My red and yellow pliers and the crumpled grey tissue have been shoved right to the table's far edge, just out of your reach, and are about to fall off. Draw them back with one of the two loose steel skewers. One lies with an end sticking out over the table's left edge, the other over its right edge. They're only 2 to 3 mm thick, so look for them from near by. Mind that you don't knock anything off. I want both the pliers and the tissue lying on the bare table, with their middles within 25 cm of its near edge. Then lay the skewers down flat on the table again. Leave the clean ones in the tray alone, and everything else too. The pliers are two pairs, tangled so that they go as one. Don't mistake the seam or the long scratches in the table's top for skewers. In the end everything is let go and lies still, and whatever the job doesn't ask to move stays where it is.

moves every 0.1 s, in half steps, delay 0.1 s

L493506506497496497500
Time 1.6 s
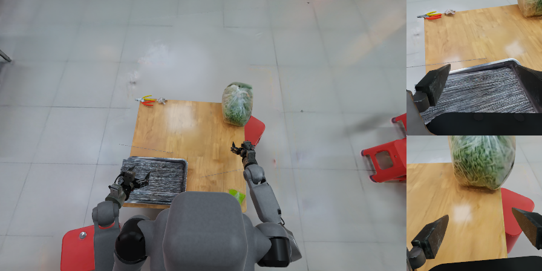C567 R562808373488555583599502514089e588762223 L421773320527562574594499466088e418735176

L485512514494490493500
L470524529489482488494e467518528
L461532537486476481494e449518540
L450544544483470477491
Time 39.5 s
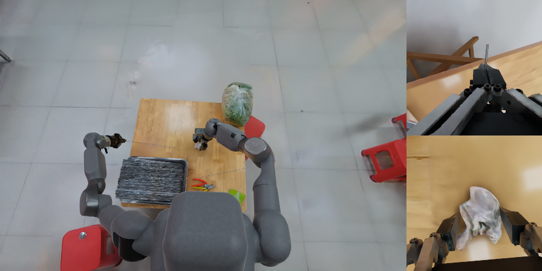C567 R495837378473596494492505600056e561712318 L372829383527589538515458589002e384741272

R498500498500500500460
R498500498500500500460
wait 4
R500490500
R500480500
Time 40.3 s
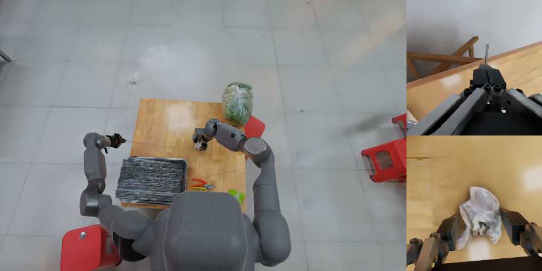C567 R495837377473596493492505600056e562711318 L372829383527589538515458589002e384741272

R503456493
R505440485
R507436456e574462494 Le485486497
R509442430e587466487 Le483482498
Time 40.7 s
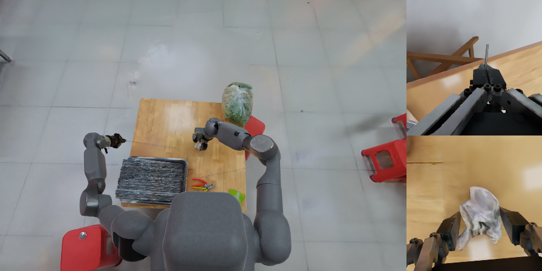C567 R495829374474596494493504600056e568706318 L372828383527588538515457589002e384741272

R510460397499502504490 L497502497
R513474382
R516488369498502500490
R516494368498502500490
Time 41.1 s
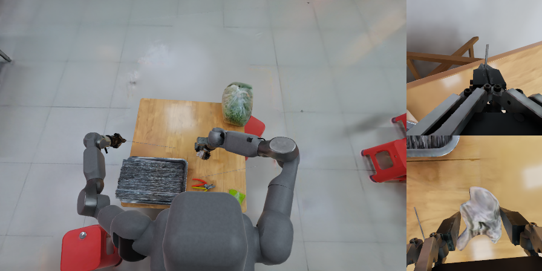C567 R499822352474596496496503600056e587702313 L372829383527589537515458589002e382739272

R515496364497502503490e557490471 Le485484497
R517498363497504503490e549488473 Le483482498
R524498368 L497502497
R522498366498502500490
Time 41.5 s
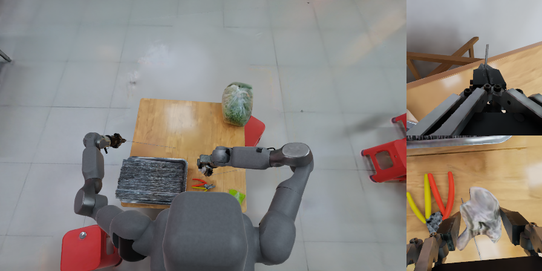C567 R502822330472596496498503600056e596701308 L372828383527589538515458589002e381737272

R520504367496504501490e520484489 L502508500
R522506368e515490493 L502516500
R523518389498500498490 L500530498
R519530398 L500540500e503496516
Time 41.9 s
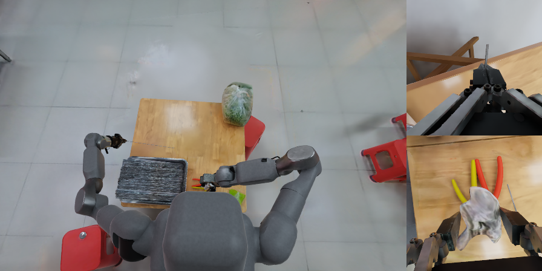C567 R506823306472596497500503600056e601700305 L372830383527589538515457589002e382738272

R516546423e488524503 L498546498502500500498e506496519
R510552444e472518514 L495548495
R511550475 L494544493
R508544488 L495532497
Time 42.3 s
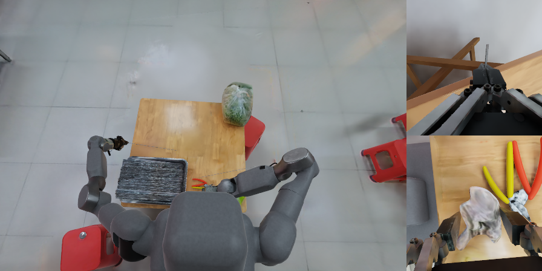C567 R508831293472596496501505600056e599705305 L373839383527588539516456589002e384738275

R505532497e466498524 L494520499
R504522499e461484529 L494514499
R508510507 L496506499
R508504507 L496502499
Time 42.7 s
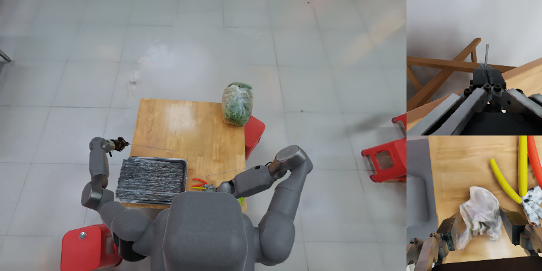C567 R508836291472596495501505600056e594705308 L373843383528588539515456589002e386739278

R503502503 L495500497e493490504
R503502503 L495500497
R503502503 L493502497
L494502499
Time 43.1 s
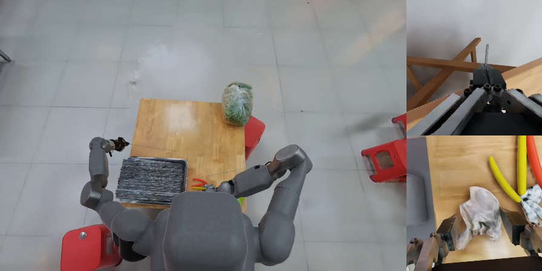C567 R508837291472596495501505600056e594705308 L373843383528588539515456589002e385738278

L496502499
hold
hold
hold
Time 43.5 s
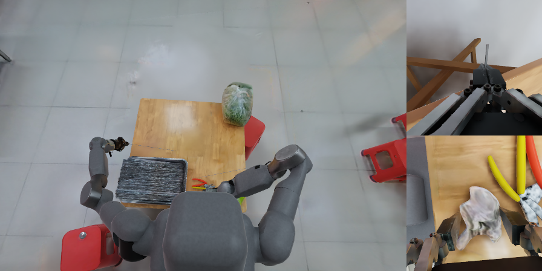C567 R508837292472596496501505600056e594705308 L372843384527588539515456589002e385738278

R500500500500502500520 L498500498498500500524
R500500500500502500520 L498500498498500500524
R500500498500500500517 L500498502500500500519
R500500498500500500507 L503496503502500500507
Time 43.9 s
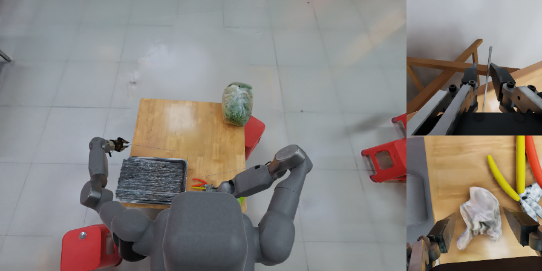C567 R509837292472596496501505600071e594705308 L372844383527589538515457589022e385738278

L503498503
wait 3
R500498500 L500498500
R500496500 L500496498
R498484500e478468521 L496484493
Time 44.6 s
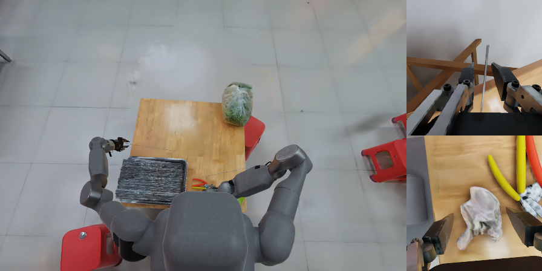C567 R509837292472596496501505600075e594704309 L372843383527588538515457589025e385738278

R498472502e473454526 L494474489
R501450504 L488452482
R504436501 L489438476
R500414502e502418510 L484418473
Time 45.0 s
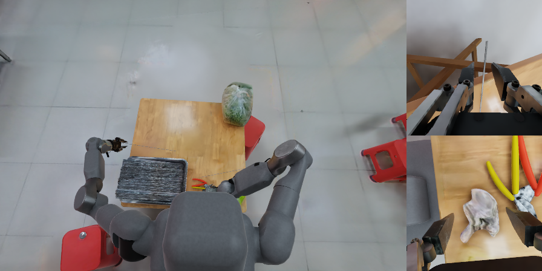C567 R509828291473596495501505600075e592694312 L369834379527588538514457589025e379734270

R497402505e496402509 L487408470
R497404507 L488408472
R501412504 L490416474
R498436502e489424498 L496442480
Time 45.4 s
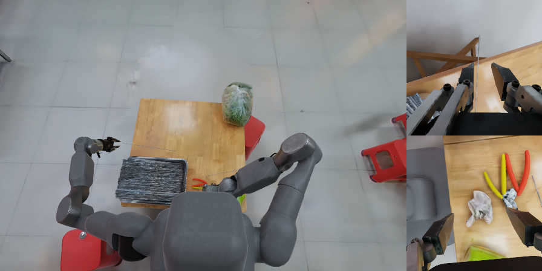C567 R509812291473596495502505600075e592681312 L366818374527588539514457589025e371728261

R497456503e473430506 L497462488e495502479
R505480503 L503486493e506514490
R504494501 L504494501
hold
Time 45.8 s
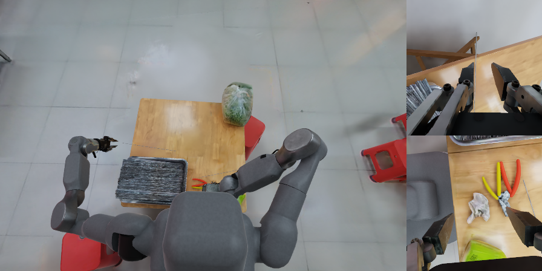C567 R508804292472596496501505600075e591671312 L365812372527588539515457589025e369726256

hold
hold
hold
hold
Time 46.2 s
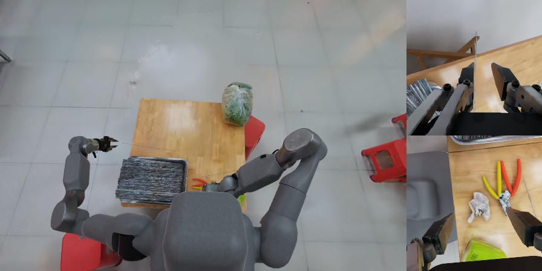C567 R508804292472596496501505600075e591670312 L365812372527588539515457589025e369726256

hold
hold
hold
hold
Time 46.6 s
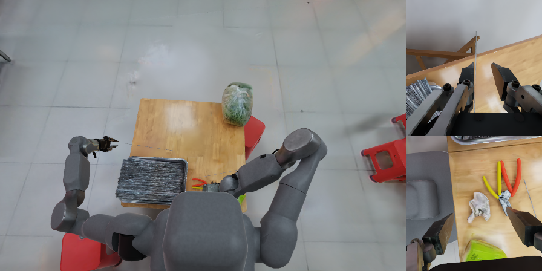C567 R508804292472596496501505600075e591670312 L365812372527588538515457589025e369726256

hold
hold
hold
hold
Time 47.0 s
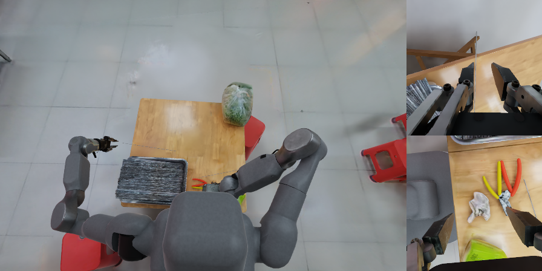C567 R508804292472596496501505600075e591670312 L365812372527588538515457589025e369726256

done
